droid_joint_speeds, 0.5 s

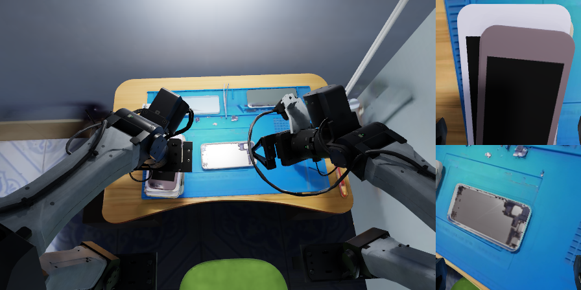R joints 23 71 42 -32 -20 11, 247 -104 97, 29 50 -82, 36 -85 -39, 98. L joints -31 84 53 -52 -6 -29, 235 146 66, 16 1 -99, -4 -100 -2, 98. Camera 5 38 737, 36 -3 -93, -5 -100 1

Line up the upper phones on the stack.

[0.00, 0.00, 0.00, 0.00, 0.00, 0.00, 0.00, 0.00, 0.03, -0.08, 0.11, 0.00, 0.00, 0.00]
